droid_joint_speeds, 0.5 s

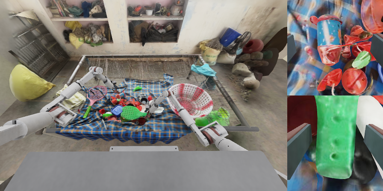R joints 133 -92 -118 -51 43 84 -65, 537 -15 10, -6 44 -89, 99 -4 -9, 58. L joints -131 -78 129 -62 -48 72 40, 751 254 107, 17 -36 -92, -90 -43 0, 78. Torso joints 332. Base. Camera 117 2 840, 61 0 -79, 0 -100 0

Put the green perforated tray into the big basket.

[0.00, -0.01, 0.00, 0.02, 0.00, -0.02, -0.01, 1.00, 0.00, 0.00, 0.00, 0.00, 0.00, 0.00, 0.00, 0.00, 0.000, 0.000, 0.000, 0.000]
